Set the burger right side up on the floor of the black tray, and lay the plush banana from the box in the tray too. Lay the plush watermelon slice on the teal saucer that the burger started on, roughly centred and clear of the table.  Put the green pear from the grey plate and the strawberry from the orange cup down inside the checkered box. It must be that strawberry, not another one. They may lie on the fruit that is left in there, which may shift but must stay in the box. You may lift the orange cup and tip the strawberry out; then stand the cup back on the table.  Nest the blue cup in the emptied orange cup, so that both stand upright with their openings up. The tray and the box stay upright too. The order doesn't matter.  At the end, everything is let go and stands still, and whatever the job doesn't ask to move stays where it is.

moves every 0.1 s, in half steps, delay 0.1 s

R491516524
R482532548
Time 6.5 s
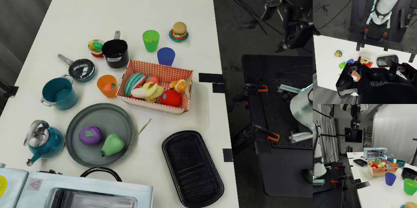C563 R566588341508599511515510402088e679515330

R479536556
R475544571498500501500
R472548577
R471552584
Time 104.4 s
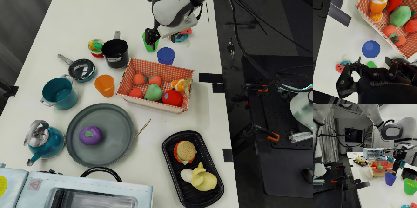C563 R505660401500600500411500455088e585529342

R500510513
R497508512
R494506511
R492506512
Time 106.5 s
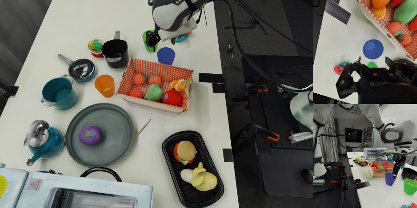C563 R505666402500600500411500455088e582531344

R503530488
R507514481
R510504478
R513500476
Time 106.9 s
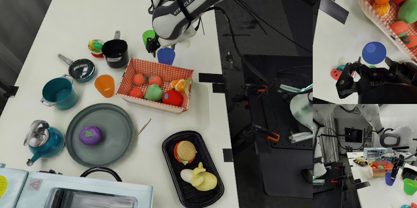C563 R505671401500600501411501455088e580534344

R517498475
R520498471
R521494468
R521492468
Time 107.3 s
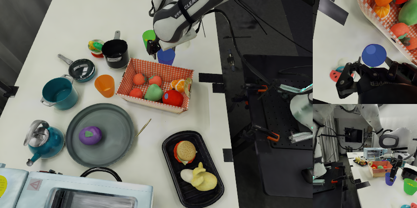C563 R506673399500600501411501454088e580534344

R518488472
R516486477
R515484480
R514486483
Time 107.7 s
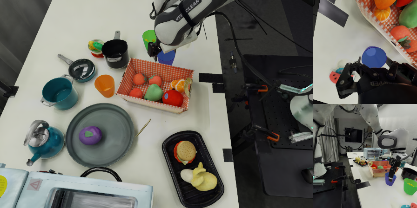C563 R507673397501600501411501454088e580533343

R512486483
R508490490
R506494495
R503498501
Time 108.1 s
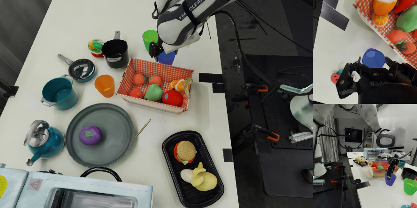C563 R508672395500600500411499454088e582531342

R501502506
R499502507
R498504505
R497504503
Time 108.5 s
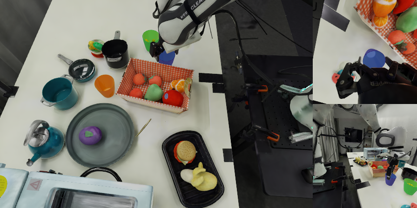C563 R509671395499600500411499455088e582531342

R497504503
R497504503
R497504503
R497504503
R497504503
R497504503
R497504503
R496504502
R496502502
R496500502
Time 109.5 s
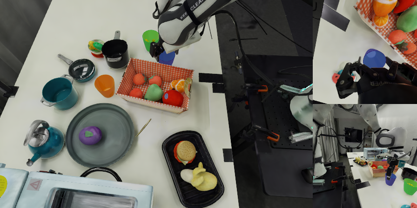C563 R509672395500600500411500455088e582531342

hold
hold
hold
hold
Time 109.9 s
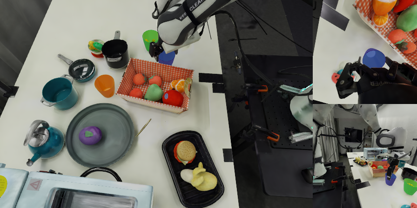C563 R508672395500600500411500455088e582531342

hold
R502500499499502498460
R502498499499502498460
R502498499499500498460
R502498499499500498460
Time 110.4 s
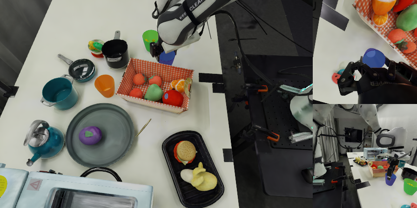C563 R508672396500600500410500456078e582531342

R502498499499500498460
R502498499499500498460
R502460499
R502424499
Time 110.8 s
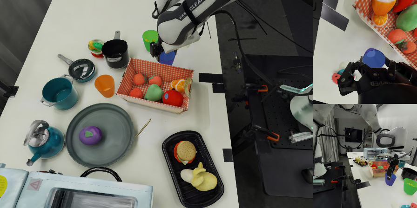C563 R508671396500600500410500456078e582531342

R498380496
R497346488
R475338470
R455346455
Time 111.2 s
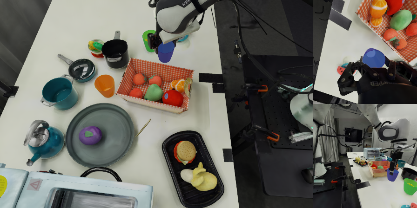C563 R506658397501600501410502456078e587527340

R439384444
R432422443
R427452448
R446476463
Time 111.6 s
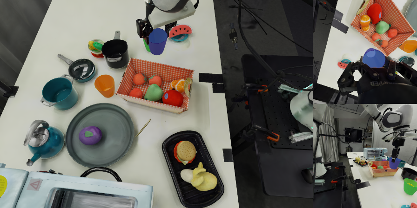C563 R497639389500600500410500456078e592522338

R438488465
R430494464
R419496458
R430498464
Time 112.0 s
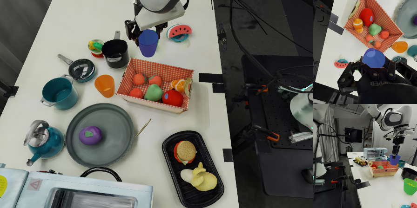C563 R489636383500600500410500456078e589524336

R425498462
R422498461
R413496454
R425498462
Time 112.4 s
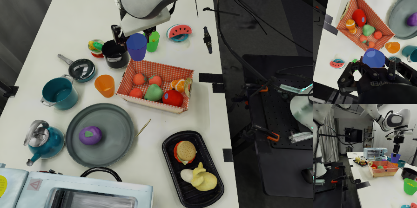C563 R479635377501600501410501456078e584528335

R422500459
R417502459
R408500452497498503490
R422502459
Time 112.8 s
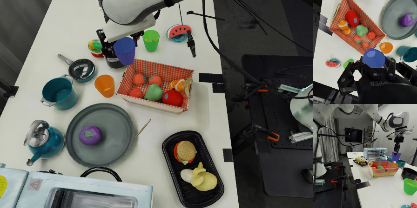C563 R469634371501600502410502456078e579534334

R419512458495500503490
R416520457495500503490
R411524455493500503490
R421524464493500503490
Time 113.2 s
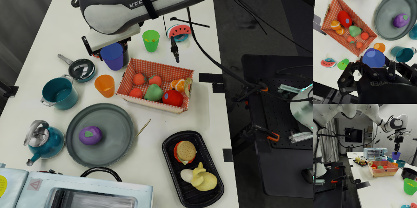C563 R460634365501600503411502455078e573542333

R437536474492500502490
R453542484492502502490
R462544489491502504490
R469540490491502504490
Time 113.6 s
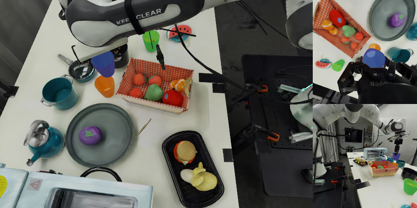C563 R453639361501600504411503455078e568551333

R473532490491500504490
R473526490491500504490
R475522489491502504490
R475520489489502505490
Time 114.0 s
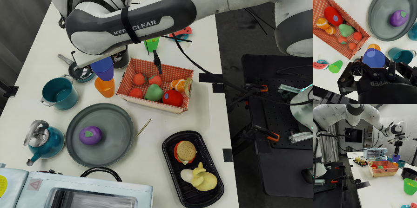C563 R451644361502600505411504455078e566555333

R478520490489502505490
R480520490489502505490
R483516492491502504490
R483510492491500504490
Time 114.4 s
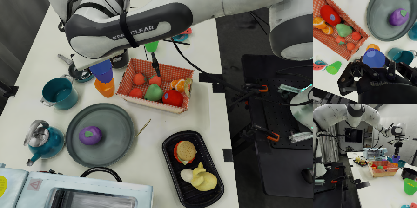C563 R450646360502600504411503455078e565558334

R486506493491500504490
R486504493491500504490
R489502494491502504490
R489502494491502504490
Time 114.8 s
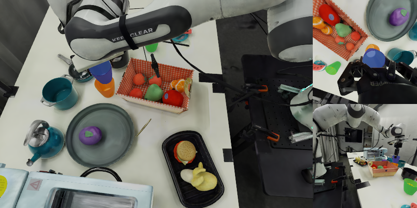C563 R449647360502600504411503455078e564559334

R489502496491502504490
R493502499493500503490
R495502498
R497502497
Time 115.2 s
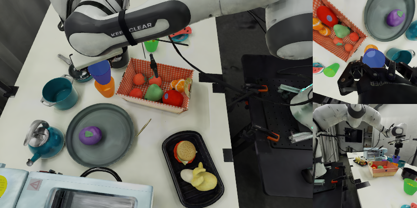C563 R448647359500600500410500456078e564559335

R497502497
hold
hold
hold
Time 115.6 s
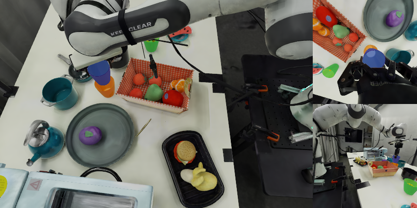C563 R448647359500600499410500456078e564560336

hold
R499514503
R499528503
R499550503
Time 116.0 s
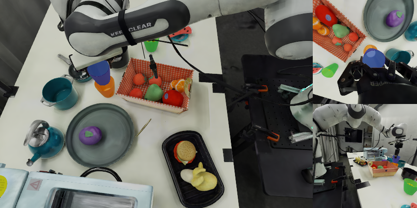C563 R447648359500600499411499455078e564560336

R501562502
R501562502
R503544501
R502534499
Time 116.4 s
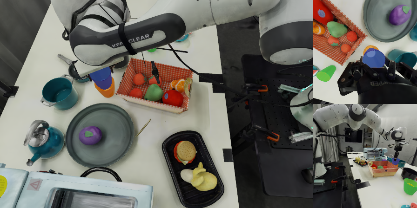C563 R447656359500600500411500455078e563564335

R502526499
R502524499
R502522499
R503522501
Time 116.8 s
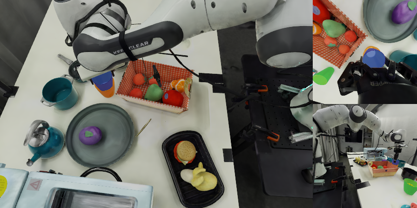C563 R447661359500600500411500455078e562566335

R503520501
R502520499
R502518499
R500514500
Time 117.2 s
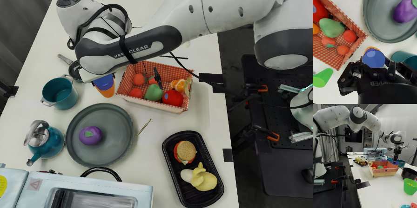C563 R447664359500600500411500455078e562567335

R500508500
hold
hold
hold
R500500500500500500514
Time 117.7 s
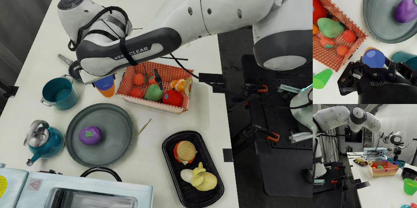C563 R447665359500600500411500455078e561568336

R501500502500500500511
R501500502500500500511
R500498500500500500506
R500474500
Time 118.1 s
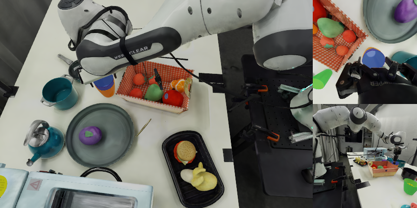C563 R447665359500600500411500455088e561568336

R500450500
R503404501
R509366500
R518336501
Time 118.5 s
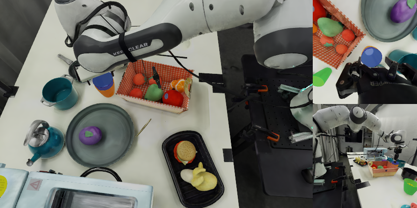C563 R445660359497600499411497455088e562566336

R521324503502500495500
R525372506504502494500
R527426510505502491500
R527474510507502490500
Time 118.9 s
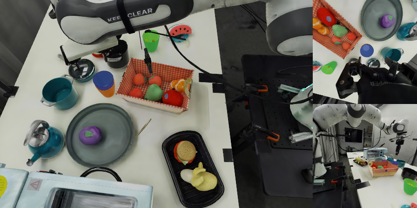C563 R444637358496600497411495454088e564558337

R525498511507502490500
R520502510507502492500
R519500509507502492500
R515498509506504495500
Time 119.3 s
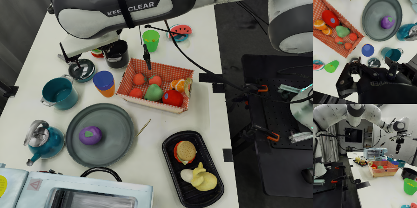C563 R446636359498600498411497454088e565557337

R511498504505504496500
R507496501
R504496498
R501496497
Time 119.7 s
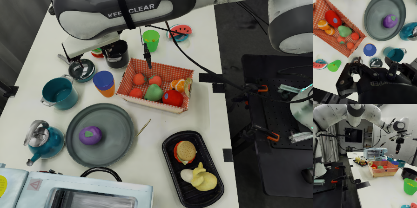C563 R447636360500600500411500455088e565557337

hold
hold
hold
hold
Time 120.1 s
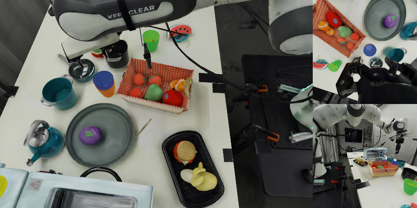C563 R447636359500600501411500455088e565557336

hold
hold
hold
hold
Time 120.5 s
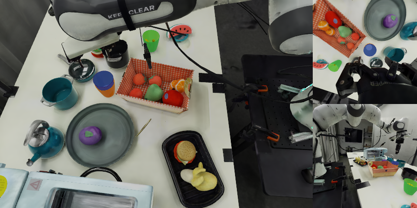C563 R447636359500600501411500455088e565557336

hold
hold
hold
hold
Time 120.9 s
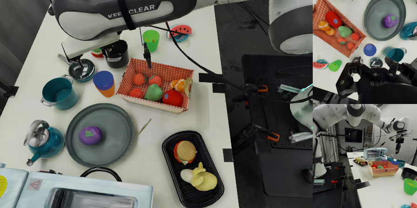C563 R447635359500600501411500455088e565557336

hold
hold
hold
hold
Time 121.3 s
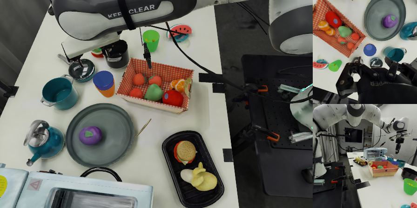C563 R447635359500600501411500455088e565557336

done
